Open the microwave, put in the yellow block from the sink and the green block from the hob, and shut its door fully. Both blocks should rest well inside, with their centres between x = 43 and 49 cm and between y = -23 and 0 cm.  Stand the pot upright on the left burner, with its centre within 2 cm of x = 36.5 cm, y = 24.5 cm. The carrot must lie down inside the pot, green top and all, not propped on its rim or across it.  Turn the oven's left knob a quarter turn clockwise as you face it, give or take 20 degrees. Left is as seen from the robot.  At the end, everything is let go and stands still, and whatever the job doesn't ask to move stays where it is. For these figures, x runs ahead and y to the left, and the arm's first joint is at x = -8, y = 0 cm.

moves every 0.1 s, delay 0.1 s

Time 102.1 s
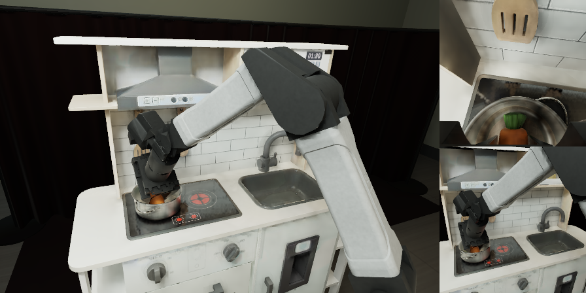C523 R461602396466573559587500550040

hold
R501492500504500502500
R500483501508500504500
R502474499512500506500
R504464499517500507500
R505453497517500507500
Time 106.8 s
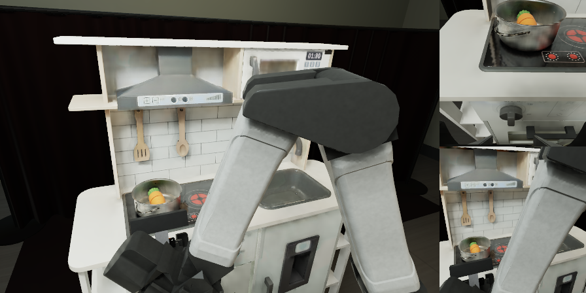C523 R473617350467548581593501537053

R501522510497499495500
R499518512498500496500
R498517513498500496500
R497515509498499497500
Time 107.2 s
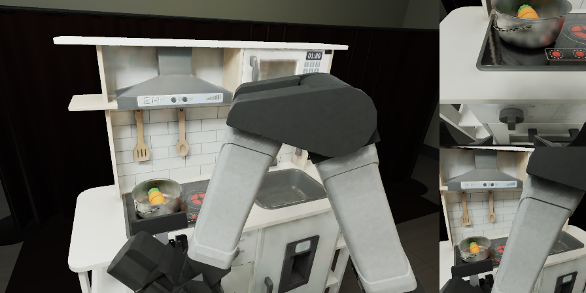C523 R473620353468549581593500537053

R493513508498499498500
R492512509
R492513510
R492513511
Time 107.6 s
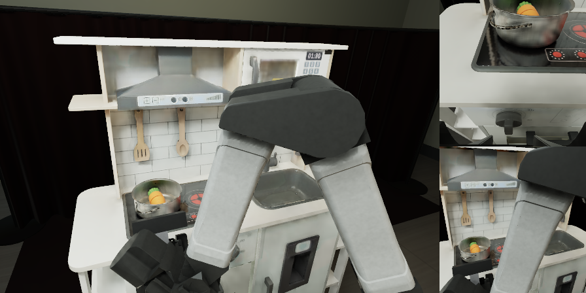C523 R472621355468550581593499537053

R491512510
R493512507
R494511505
R494510504
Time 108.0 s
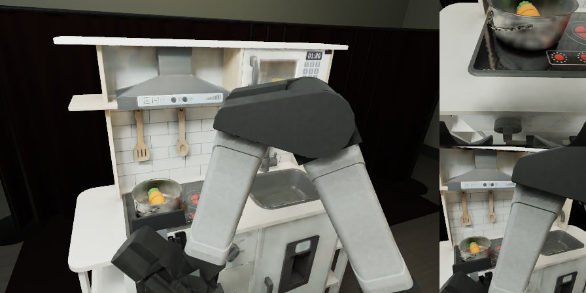C523 R472622357468550581593499537053

R494510504
R494510504
R496508502
R497504501
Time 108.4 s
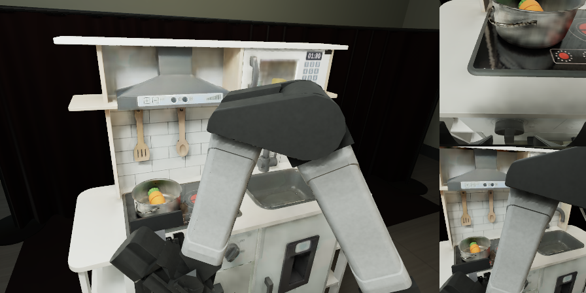C523 R471624357468551580593499537053

R498502500
hold
hold
hold
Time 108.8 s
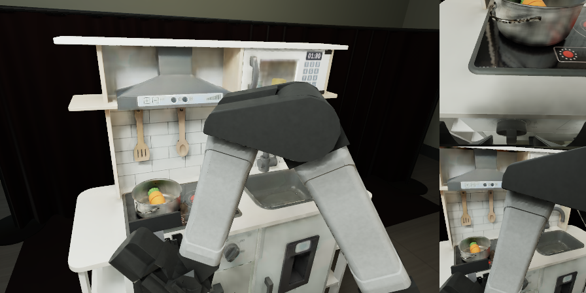C523 R470624357468552580593499538053

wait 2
R500500501500500500495
R500499501500500500495
R500500500500500500490
R500500500500500500490
R500500500500500500495
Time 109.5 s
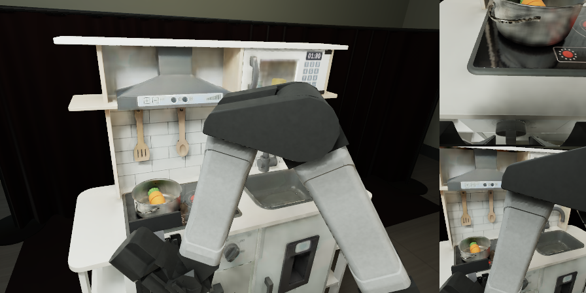C523 R470625358468552580593499538039

R500500499500500500490
R500500499500500500490
R500500500500500500490
R501500500500500500491
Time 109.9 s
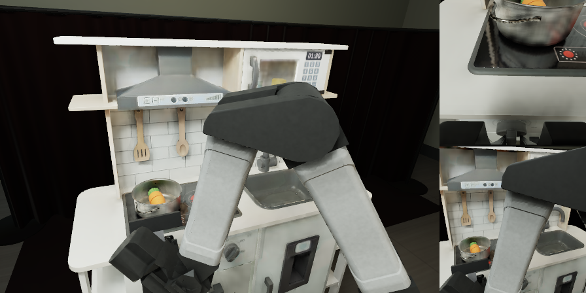C523 R470625357468552579593499538022

R501499500500500500490
R503500501501501499495
R503500501501501499495
R503500501501501499495
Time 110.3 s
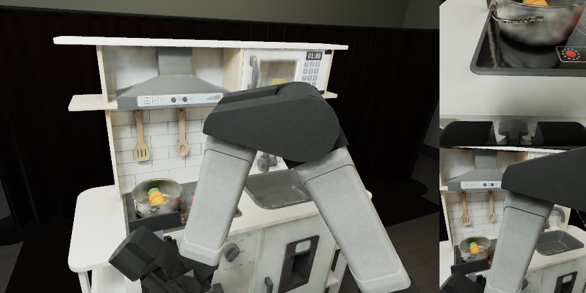C523 R469625357467552579592500538010

R503500501501501499495
R503500501501501499495
R503499501498503506505
R502499501495506513500
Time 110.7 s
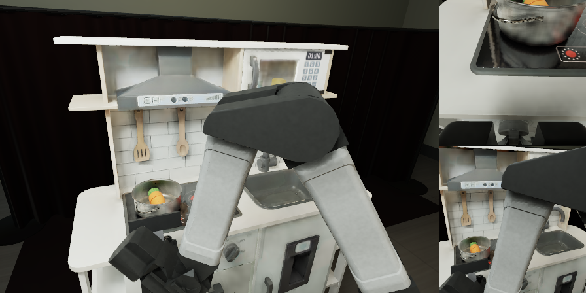C523 R469625357467552579592500538010

R503498501492508519500
R503498501490510522500
R503498500488510524500
R503497500487511525500
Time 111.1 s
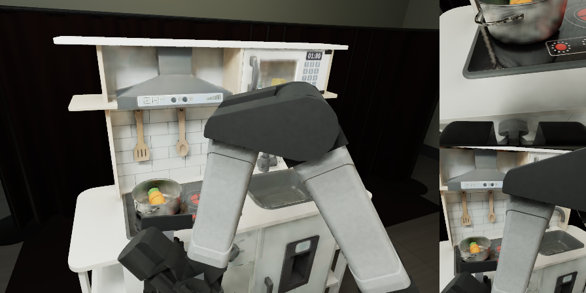C523 R469624357464550579593517532010

R503497501486511526500
R503497501486511526500
R504497501486511525500
R504497501486512525500
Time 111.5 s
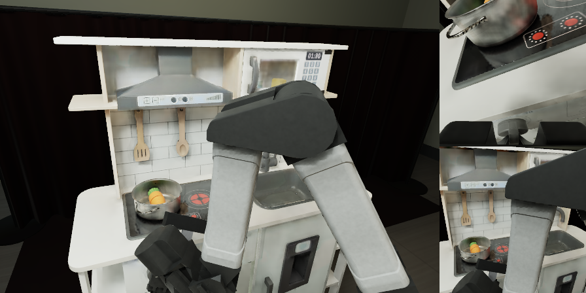C523 R469624357458550576588542521010

R504497501486512525500
R504497501487512525500
R504497501487513525500
R504497501486513525500
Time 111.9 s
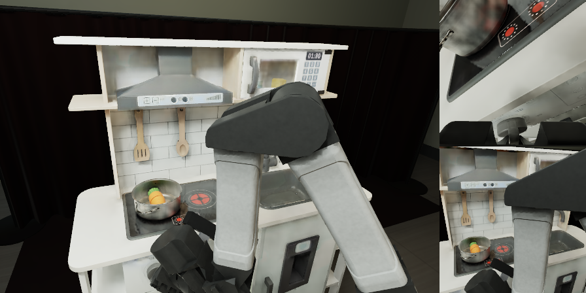C523 R468624356453549573578563507011

R504497501485512525500
R504497501485512525500
R504498501485512524500
R504498501484512524500
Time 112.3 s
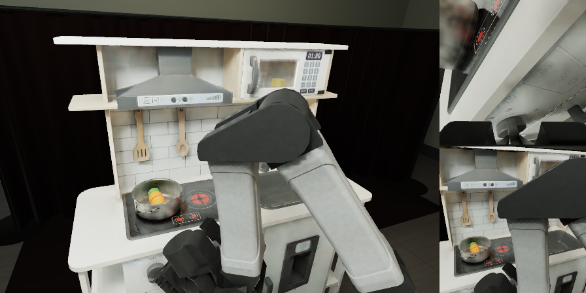C523 R468623356449547572561579491011

R504498500484511524500
R503498500483510525500
R503498499483510524500
R503499498482510524505
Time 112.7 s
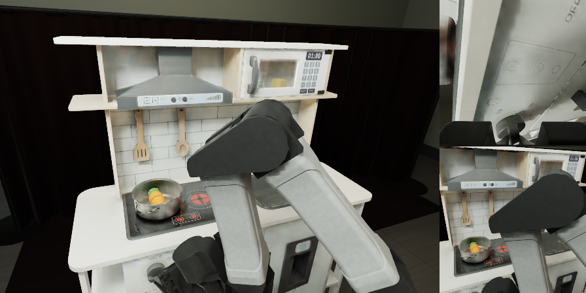C523 R468623356446545571541588476011

R503499499486507518500
R503500499490505511500
R503500499493502506500
R503500499495501504500
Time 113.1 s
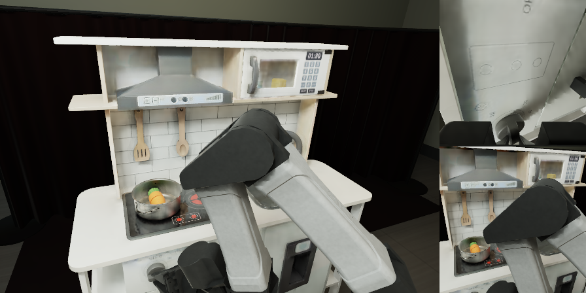C523 R468622356444543571525590464012

R503500499496501503500
R503500499496501503500
R503500499497500502500
R503500499
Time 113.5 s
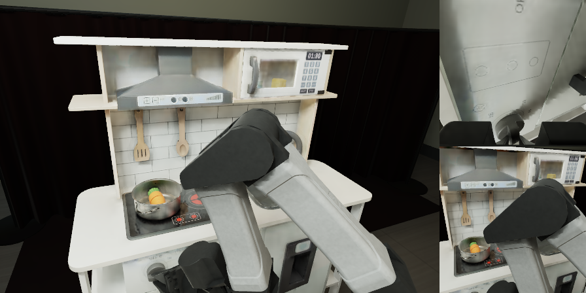C523 R468622356444544570522590462012

R503500499
R502500499
hold
R502500497501500500527
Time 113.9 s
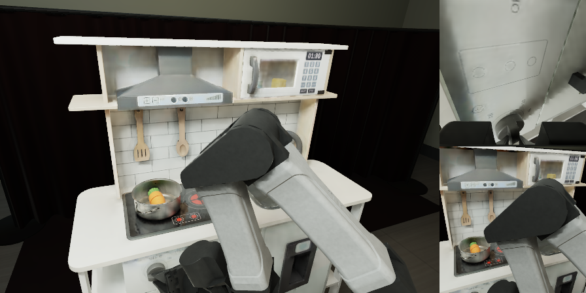C523 R468622356443544569521589460012

R503501494501500500527
R504502491501500499519
R501499490
R502497484
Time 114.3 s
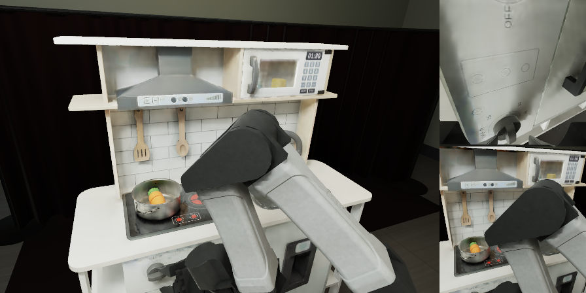C523 R471622355445545570521589460040

R501495482
R500493483
R496491489
R494489491502499503500
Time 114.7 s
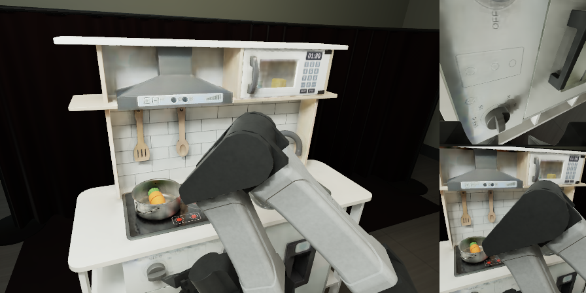C523 R475624350446547570524588459039

R493488492502499503500
R493487490502498503500
R492486490502498503500
R492485490502498504500
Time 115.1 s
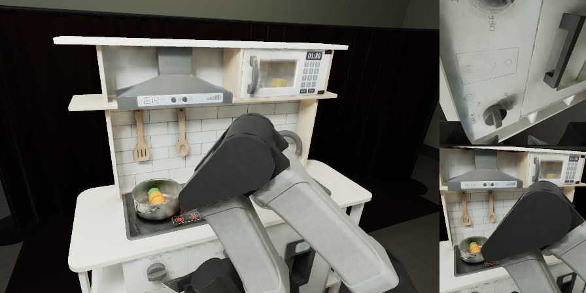C523 R477624348447547570524588459039

R491485490502498504500
R491487492502498504500
R489487495502499504500
R488487497501499504500
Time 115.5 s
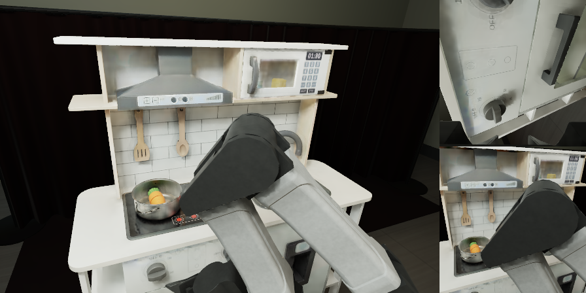C523 R478623346447547570524588459039

R488488497501498503500
R488488496501497503500
R488490496502497503500
R490493496502497502500
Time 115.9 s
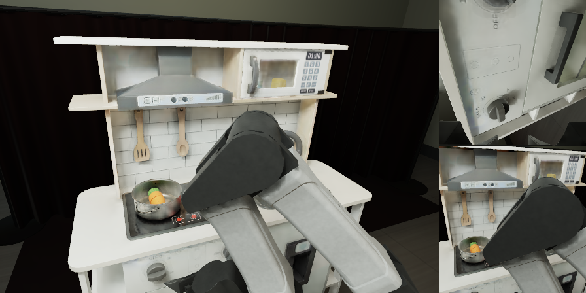C523 R477621347446546571522589459039

R492496497
R493496499
R495496499
R497497500
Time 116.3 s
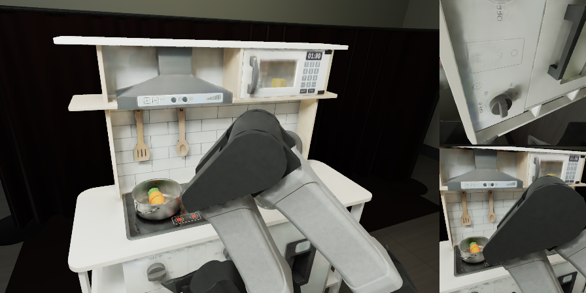C523 R475620346445545570522589461039

R498499500
hold
hold
hold
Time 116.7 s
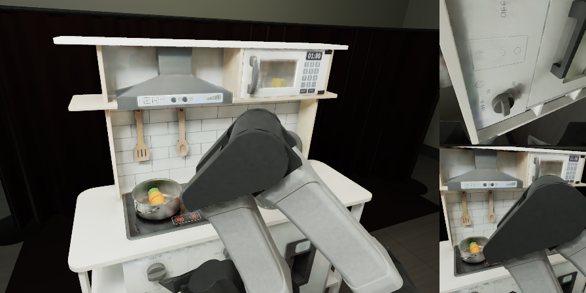C523 R475620346444544570522590461039

hold
hold
hold
hold
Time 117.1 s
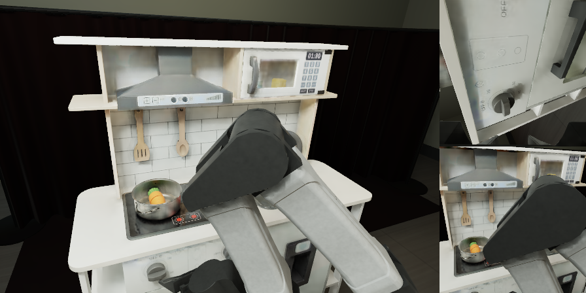C523 R475619346444544570522590461039

hold
hold
hold
hold
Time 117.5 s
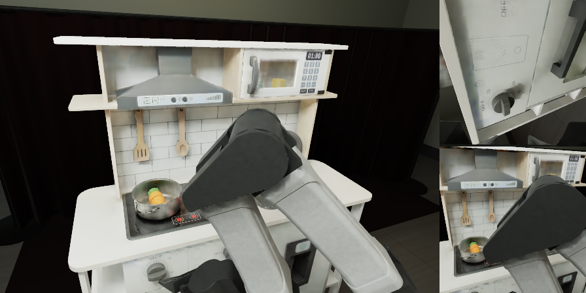C523 R475620346444544570522590461039

hold
hold
hold
hold
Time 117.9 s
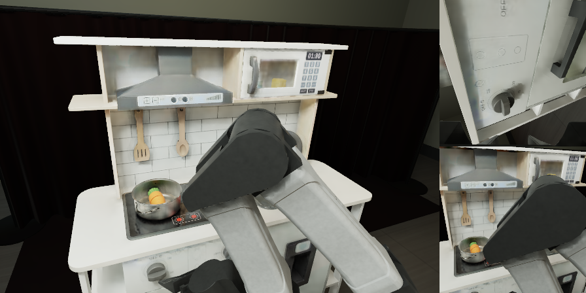C523 R475620346444544570522590461039

done
